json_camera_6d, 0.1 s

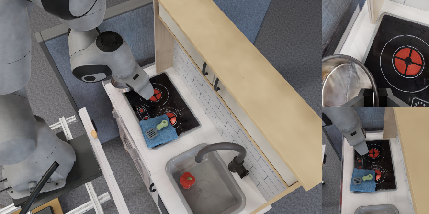R -100 -77 1019, 14 35 93, 74 59 -33, 5. Camera 893, 0 -50 -86
{"arm": {"position": [-0.100, -0.077, 1.019], "rotation": [0.660, -0.729, 0.182, 0.739, 0.586, -0.333], "gripper": 0.005}}

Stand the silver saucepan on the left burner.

{"arm": {"position": [-0.102, -0.078, 1.018], "rotation": [0.657, -0.731, 0.185, 0.742, 0.582, -0.335], "gripper": 0.001}}
